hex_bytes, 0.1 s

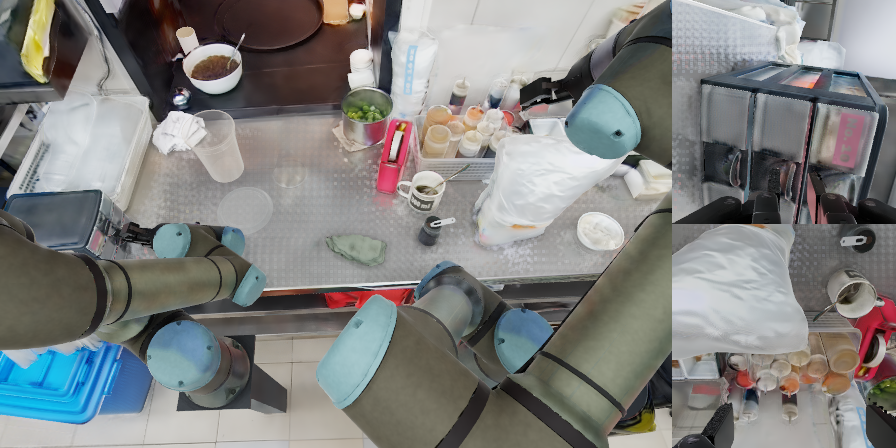R 372 501 523, -1 87 50, -100 0 -2, 88. L -542 814 433, -96 22 19, -24 -97 -10, 22. Camera 920, -2 87 49, 100 2 0

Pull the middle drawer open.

8008008008008008000007FB7FF8037FC7ED821BE9
